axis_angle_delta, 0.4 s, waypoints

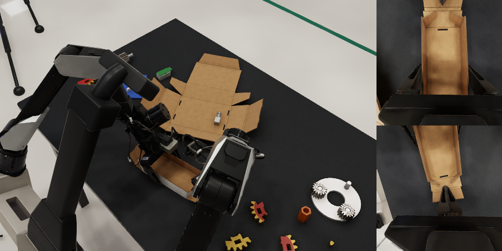R 310 -139 52, -8 40 -91, 99 -3 -10, 0. L 289 -23 16, 9 -66 -74, -99 -15 1, 88. Camera -106 -516 964, 45 47 -76, 72 -69 0

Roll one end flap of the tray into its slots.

right position: 0.3 -1.4 1.2; rotation: 0.14 0.46 -0.88 16.9
left position: 0.0 0.0 0.0; rotation: -0.62 0.55 -0.56 0.1; gripper: 7.8
